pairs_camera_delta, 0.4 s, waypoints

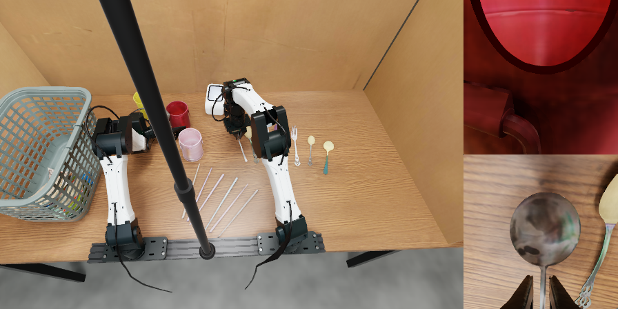R 24 -74 994, 2 62 79, 96 -24 16, 11. L -242 -146 1076, 78 -42 46, 61 65 -45, 89. Camera 852, 1 -55 -84

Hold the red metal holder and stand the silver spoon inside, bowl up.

R: position x=-5 y=-23 z=-13 rotation rx=+3.9 ry=-1.4 rz=+1.0 grip=-6 | L: position x=+0 y=+0 z=+0 rotation rx=+0.2 ry=+0.0 rz=+0.0 grip=-5
